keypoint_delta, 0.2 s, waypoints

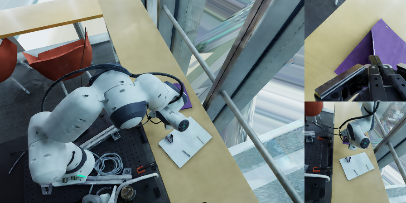R 38 1018 566, -34 64 69, 62 -40 68, 3. Camera 1107, 0 86 51, 100 0 0

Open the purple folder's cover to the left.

R501498500503501500497505494
